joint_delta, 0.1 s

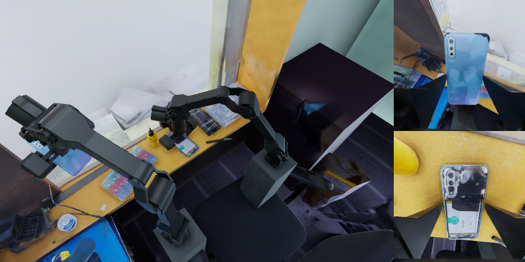R joints 41 127 96 -59 2 31, 322 22 13, 3 -2 -100, 17 -99 2, 85. L joints 28 92 117 -82 2 3, 316 413 332, 50 22 -84, 41 -91 0, 72. Camera -184 313 903, 46 -35 -82, -60 -80 0

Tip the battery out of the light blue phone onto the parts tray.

R500500500500500500477 L500500500500500500497
